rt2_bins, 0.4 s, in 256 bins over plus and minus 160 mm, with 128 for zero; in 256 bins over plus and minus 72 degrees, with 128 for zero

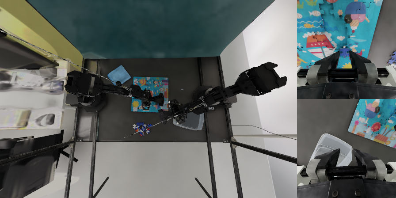R -109 -176 102, 2 -2 -100, 94 34 1, 34. L -25 22 26, -1 2 -100, -100 6 1, 26. Camera -156 -10 807, 20 2 -98, 0 -100 -2

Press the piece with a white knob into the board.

0 128 128 128 128 128 128 113 127 128 128 128 128 128 181
